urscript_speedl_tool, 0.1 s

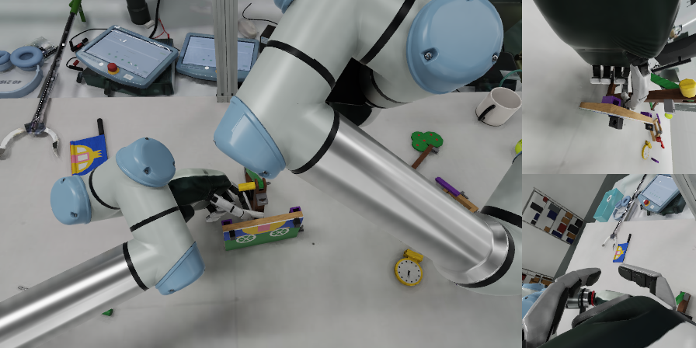R 48 435 473, -88 33 33, 46 74 49, 24, tips 24 110 202, 29 146 205, 11 102 144, -14 105 142, -31 108 141. L 6 702 326, 86 34 -38, 5 68 73, 13, tips -28 104 208, -30 132 208, -15 98 148, 10 103 143, 26 109 141. Camera 804, 4 85 52, 100 -4 0

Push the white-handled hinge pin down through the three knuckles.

speedl(in_tool([0.000, 0.000, 0.000, 0.00, 0.00, 0.00]), a=5) # right
rq_move(173) # right
set_thumb([0.000, 0.000, 0.000]) # right
set_index([0.000, 0.000, 0.000]) # right
set_middle([0.000, 0.000, 0.000]) # right
set_ring([0.000, 0.000, 0.000]) # right
set_little([0.000, 0.000, 0.000]) # right
speedl(in_tool([-0.001, 0.002, 0.005, 0.00, 0.00, 0.00]), a=5) # left
rq_move(255) # left
set_thumb([0.000, 0.000, 0.000]) # left
set_index([0.000, 0.000, 0.000]) # left
set_middle([0.000, 0.000, 0.000]) # left
set_ring([0.000, 0.000, 0.000]) # left
set_little([0.000, 0.000, 0.000]) # left
